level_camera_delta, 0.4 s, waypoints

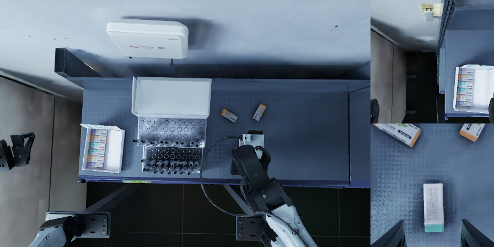R 169 850 -19, 1 89 46, 100 -1 -1, 49. L -407 598 15, 0 89 46, 100 0 0, 98. Camera 900, -2 100 8, 100 2 0

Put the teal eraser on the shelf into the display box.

R500542514499498500500
